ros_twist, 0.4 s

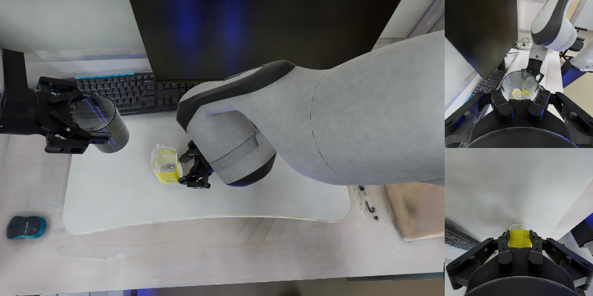R 422 58 103, 6 63 -77, -100 9 0, 46. L 454 188 319, 18 -75 -64, -97 -24 0, 73. Camera 149 2 803, 41 -5 -91, -11 -99 1

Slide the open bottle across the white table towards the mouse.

right_twist: {linear: {x: 0.010, y: 0.068, z: -0.001}, angular: {x: -0.01, y: 0.00, z: 0.02}}
right_gripper: {position: 0.046}
left_twist: {linear: {x: 0.000, y: 0.000, z: 0.000}, angular: {x: 0.00, y: 0.00, z: 0.00}}
left_gripper: {position: 0.038}
